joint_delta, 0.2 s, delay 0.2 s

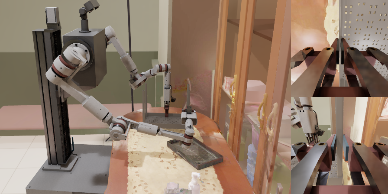R joints 137 -94 -84 -31 83 90 -102, 585 12 172, 0 100 0, 100 0 -1, 12. L joints -119 -84 145 -104 -30 114 -63, 455 173 56, 0 0 -100, 0 -100 0, 3. Camera 510 -1778 889, -9 93 -34, 100 10 0

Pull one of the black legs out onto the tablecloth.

R499496502454501504543488 L501499501504499501498497
